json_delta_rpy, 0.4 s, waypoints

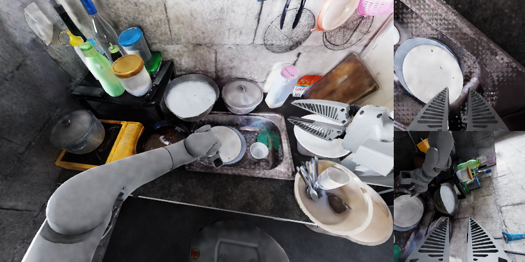R 588 -41 398, 61 71 -36, 42 10 90, 39. L 627 215 -2, 33 6 -94, -59 79 -15, 42. Base. Camera 290 163 764, 50 13 -86, 13 -99 -8

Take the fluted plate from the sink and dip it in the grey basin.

{"right": {"position": {"x": 0.2, "y": -0.3, "z": 0.3}, "grip": 0.34}, "left": {"position": {"x": 27.4, "y": 12.7, "z": -17.1}, "rotation": {"roll": 2.6, "pitch": -3.7, "yaw": -2.2}, "grip": 0.36}, "base": {"forward": -0.1, "left": -0.1, "turn_left": 0.0}}
